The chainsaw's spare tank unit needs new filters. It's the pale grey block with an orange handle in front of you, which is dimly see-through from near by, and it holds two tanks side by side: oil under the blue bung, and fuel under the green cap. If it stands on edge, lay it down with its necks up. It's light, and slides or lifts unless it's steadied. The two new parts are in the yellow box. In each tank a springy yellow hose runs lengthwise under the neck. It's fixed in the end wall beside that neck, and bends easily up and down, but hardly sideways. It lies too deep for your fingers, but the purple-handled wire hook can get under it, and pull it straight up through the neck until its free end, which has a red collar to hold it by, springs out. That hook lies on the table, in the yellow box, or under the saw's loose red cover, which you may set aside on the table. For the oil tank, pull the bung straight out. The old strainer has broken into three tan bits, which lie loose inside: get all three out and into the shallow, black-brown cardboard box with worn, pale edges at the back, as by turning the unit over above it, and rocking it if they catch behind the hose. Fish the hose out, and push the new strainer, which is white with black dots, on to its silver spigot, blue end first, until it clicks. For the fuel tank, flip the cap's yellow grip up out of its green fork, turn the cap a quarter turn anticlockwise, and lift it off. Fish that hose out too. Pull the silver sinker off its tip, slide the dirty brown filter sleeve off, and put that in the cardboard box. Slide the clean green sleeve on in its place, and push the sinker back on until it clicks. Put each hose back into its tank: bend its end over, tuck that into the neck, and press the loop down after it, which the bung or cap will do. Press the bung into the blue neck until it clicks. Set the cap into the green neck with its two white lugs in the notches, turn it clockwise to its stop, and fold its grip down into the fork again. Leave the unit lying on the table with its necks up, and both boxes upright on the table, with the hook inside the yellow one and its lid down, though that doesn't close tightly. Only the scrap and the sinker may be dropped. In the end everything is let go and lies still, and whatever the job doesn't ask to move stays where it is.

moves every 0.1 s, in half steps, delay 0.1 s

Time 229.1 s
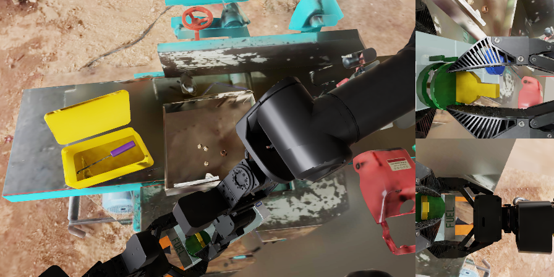C561 R491665278456586474449500586033e590575317 L498683288575550544550500414086e410614191

hold
hold
hold
hold
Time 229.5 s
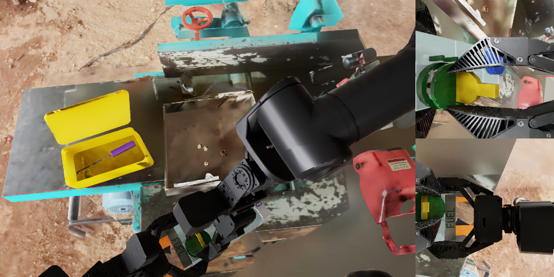C561 R491666278456586474449500586033e590575317 L498683288575550544550500414086e410614191

hold
hold
hold
hold
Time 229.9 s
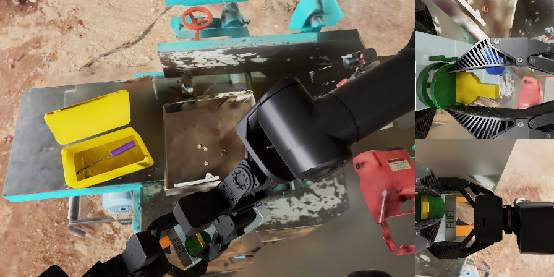C561 R491666278456586474449500586033e591575317 L498683288575550544550500414086e410614191

hold
hold
hold
hold
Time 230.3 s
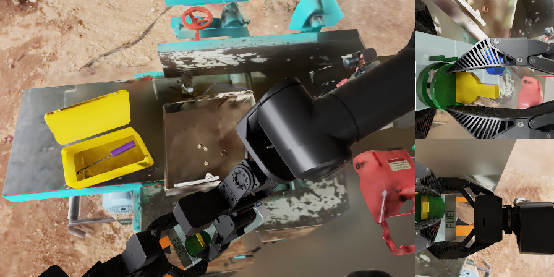C561 R491666278456586474449500586033e591575317 L498683288575550544550500414086e410614191

hold
hold
hold
hold
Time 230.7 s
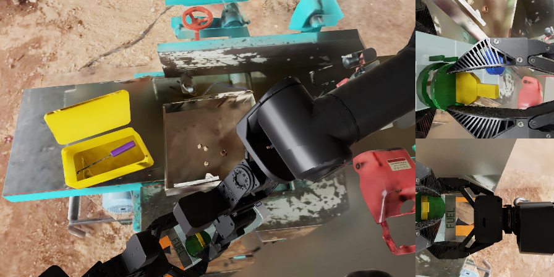C561 R491666278456586474449500586033e591575317 L498683288575550544550500414086e410614191

hold
hold
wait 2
R498506499
R496510499
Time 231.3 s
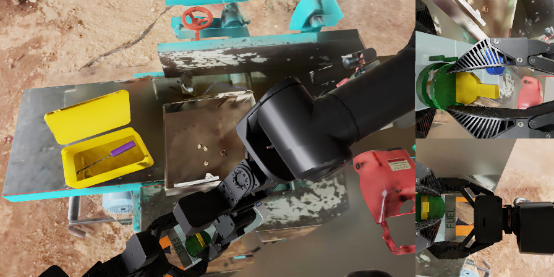C561 R491666278456586474449500586033e590576317 L498683288575550544550500414086e410614191

R498514499
R501516498
R501510498
R502506501
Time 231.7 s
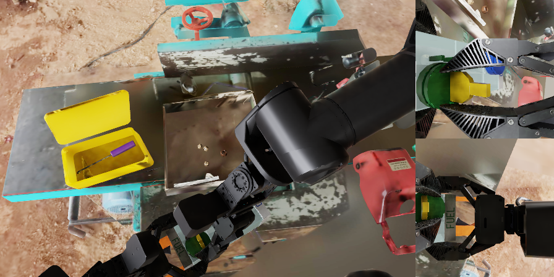C561 R491668278456586474449500586033e590577318 L498683288575550544550500414086e410614191

R502504501
R502504501
R502504501
R502504501
R502504501
R502504501
R502504501500502500514
R502504501500502500506
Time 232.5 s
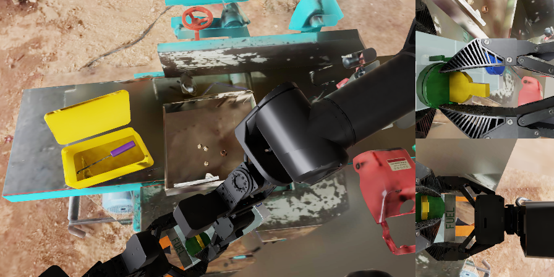C561 R491668278456586474449500586033e590577318 L498683288575550544550500414086e410614191

R506498502501502498505
R506492507
R507478509494500510500
R505464509487500523500
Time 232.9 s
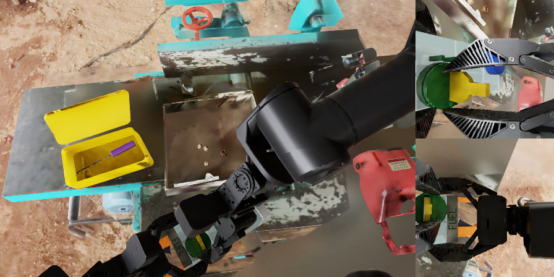C561 R492667278455585473449500586039e593577317 L498683288575550544550500414086e410614191

R510466513481504531500
R508466507476504538500
R512476507479504532500
R512486509484504524500
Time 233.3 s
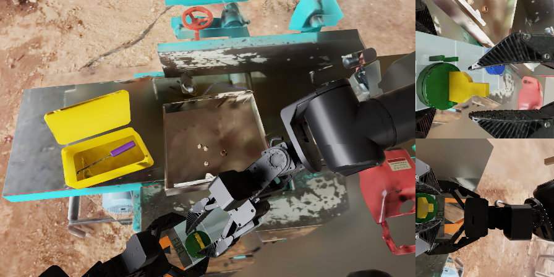C561 R492659278437568462448499585039e610581311 L498683288575550544550500414086e410614191

R505494509491504512500
R506502507
hold
hold
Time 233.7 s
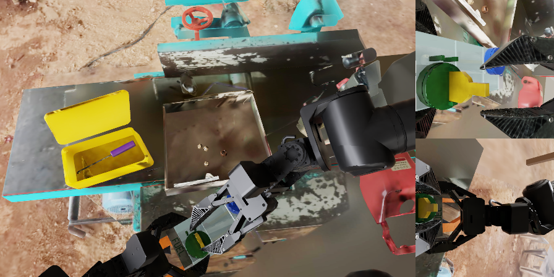C561 R493657279431560460450500586039e617584307 L498683288575550544550500414086e410614191

hold
hold
R498498499500500500461
R497498501500500500461
R499500502502500501471
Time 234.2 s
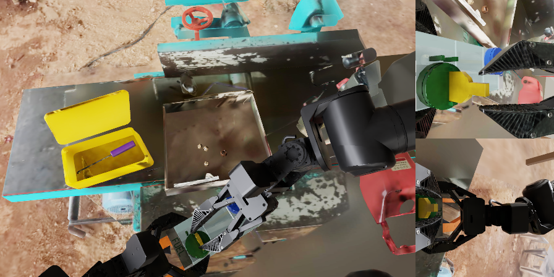C561 R493657279431560460450501587029e617584307 L498683288575550544550500414086e410614191

R499500502502500501489
R497498501500500500489
R499498502500500500489
hold
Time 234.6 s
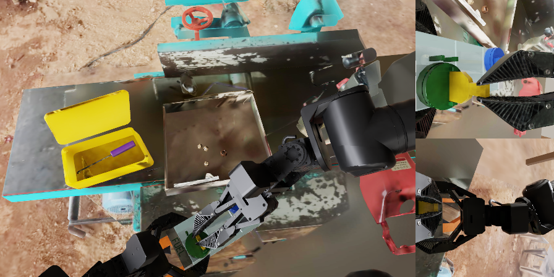C561 R493657279431560460450500587012e617584307 L498683288575550544550500414086e410614191

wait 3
R497500501501512498490
R497500503501524496490
R498500499504538495490
R497500501504550495490
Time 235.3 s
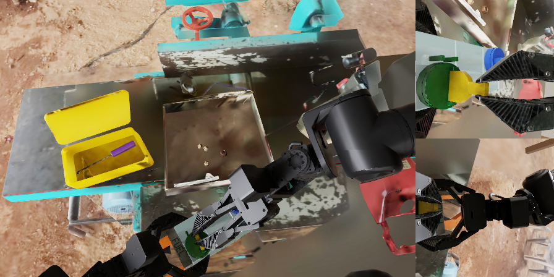C561 R492657280428562469462501592012e617583307 L498683288575550544550500414086e410614191

R497502503503550486490
R495504502501546477490
R490504503502542473490
R488504504502540473490
